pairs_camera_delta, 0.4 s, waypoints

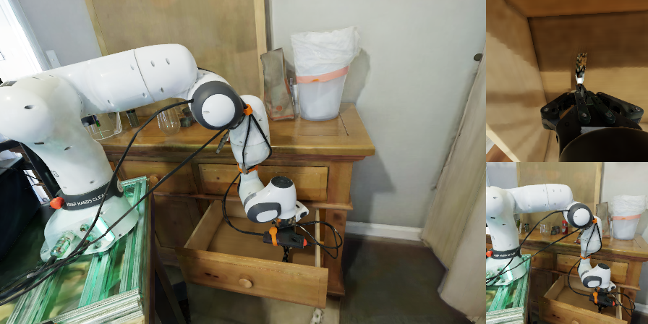R 174 347 943, 14 83 55, -95 -5 31, 9. Camera 354, -11 -87 -47

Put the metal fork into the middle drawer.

position x=+3 y=+23 z=+18 rotation rx=-0.6 ry=+0.7 rz=+1.1 grip=-9
